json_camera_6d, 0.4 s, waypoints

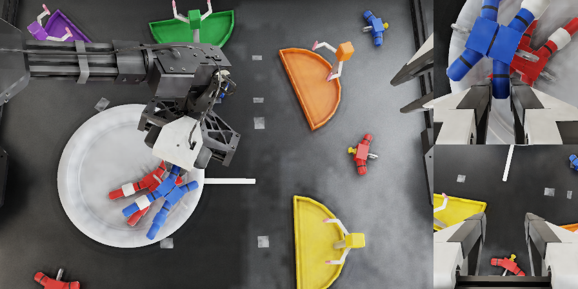R 236 -64 568, -73 36 59, -19 -92 33, 33. L -67 40 752, -29 69 67, -92 -38 0, 14. Camera 802, 0 -28 -96
{"right": {"position": [0.236, -0.064, 0.568], "rotation": [-0.661, -0.128, -0.740, -0.190, -0.925, 0.329], "gripper": 0.033}, "left": {"position": [-0.067, 0.040, 0.752], "rotation": [-0.252, 0.618, -0.745, -0.924, -0.382, -0.005], "gripper": 0.014}}

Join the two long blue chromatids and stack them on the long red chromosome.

{"right": {"position": [0.250, -0.060, 0.618], "rotation": [-0.652, -0.064, -0.755, -0.344, -0.863, 0.370], "gripper": 0.034}, "left": {"position": [-0.071, 0.036, 0.759], "rotation": [-0.300, 0.596, -0.745, -0.908, -0.417, 0.032], "gripper": 0.000}}
